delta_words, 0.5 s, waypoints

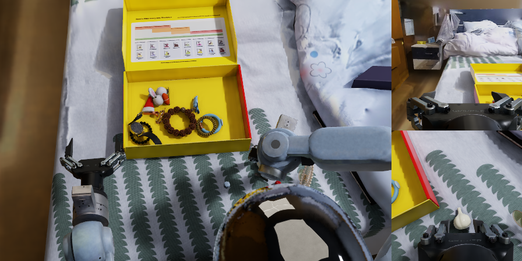R 180 1191 539, 1 94 33, 93 11 -36, 44. L -245 1044 542, -10 24 97, 99 1 10, 103. Camera 1223, 0 88 47, 100 0 0

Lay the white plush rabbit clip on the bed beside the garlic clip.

R left 14 up 68 near 13 ccw 1 open 1
